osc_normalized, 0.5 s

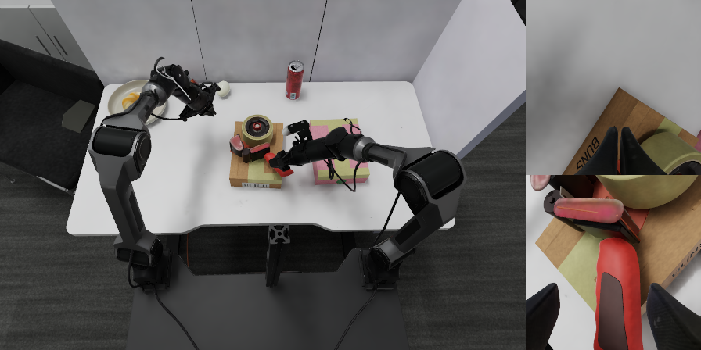R 280 -44 126, 23 63 -74, 57 -71 -42, 60. L 437 166 149, 24 -34 -91, 50 -76 42, 0. Camera -187 14 934, 46 -1 -89, 0 -100 1

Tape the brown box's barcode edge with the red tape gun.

[0.001, 0.001, 0.002, -0.001, 0.002, 0.005, -0.20, 0.000, 0.000, 0.000, 0.000, 0.000, 0.000, 1.00]
